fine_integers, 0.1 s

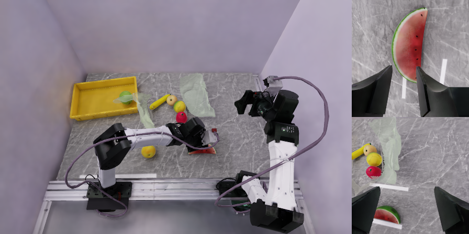R 287 -296 314, 90 23 -37, 18 -97 -17, 84. L 201 -112 77, 16 -62 -76, -99 -8 -14, 38. Camera -177 8 952, 52 -1 -85, -1 -100 1
28734,-29555,31388,-24188,-825,-16013,8386,20147,-11176,7703,19094,-18436,8244,3805

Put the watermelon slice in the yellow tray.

28728,-29557,31367,-24194,-851,-16009,8474,20033,-10944,6826,19812,-19410,6399,7765
